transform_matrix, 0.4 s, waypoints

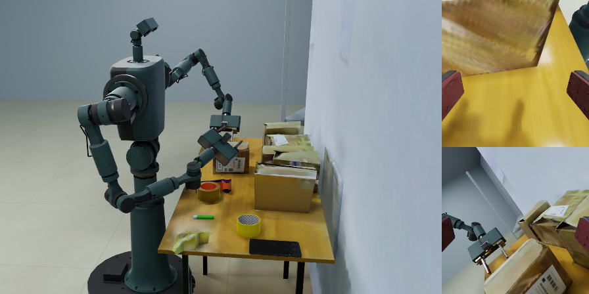R 375 32 240, 45 88 17, 77 -28 -58, 86. L 307 360 105, -1 -82 -57, -100 2 0, 72. Camera 521 -1775 850, -10 93 -34, 99 11 0
right matrix: 0.461 0.767 0.446 0.375 -0.391 -0.275 0.878 0.032 0.797 -0.579 0.173 0.240; gripper: 0.086
left matrix: -0.010 -1.000 -0.012 0.307 -0.567 0.015 -0.824 0.360 0.824 -0.001 -0.567 0.105; gripper: 0.072

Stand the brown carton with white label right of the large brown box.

right matrix: 0.756 0.629 0.179 0.377 -0.167 -0.078 0.983 0.139 0.633 -0.773 0.046 0.246
left matrix: -0.010 -1.000 -0.012 0.307 -0.567 0.016 -0.823 0.360 0.823 -0.001 -0.567 0.105; gripper: 0.071
